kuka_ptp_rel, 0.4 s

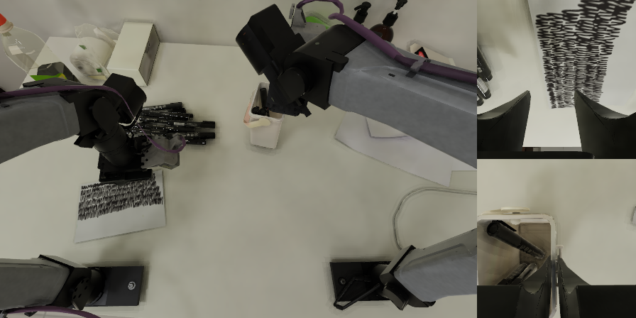R joints 39 103 86 -47 35 46, 363 -114 153, 64 -23 -74, -28 -96 6, 5. L joints -18 93 58 -59 -1 65, 239 269 56, -6 4 -100, -99 -13 5, 47. Camera 53 0 564, 39 -1 -92, -2 -100 1

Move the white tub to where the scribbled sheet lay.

R: PTP_REL {A1 8.38, A2 -5.82, A3 -6.37, A4 0.53, A5 0.04, A6 0.08}
R: GRIP(0.0)
L: PTP_REL {A1 -3.74, A2 5.03, A3 6.31, A4 -2.44, A5 -1.90, A6 -3.24}
L: GRIP(45.6)
